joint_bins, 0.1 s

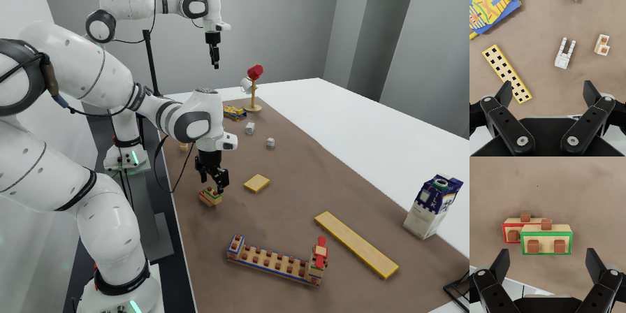R joints 16 -30 17 -160 10 130 0, 295 -221 86, -1 0 -100, 42 -91 0, 86. L joints 8 -15 -11 -106 -2 94 7, 487 397 354, 3 1 -100, -11 -99 -1, 87. Camera 146 -903 647, 28 80 -53, 95 -33 0

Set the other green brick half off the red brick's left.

128 130 128 127 128 132 128 252 128 128 128 128 128 128 128 255
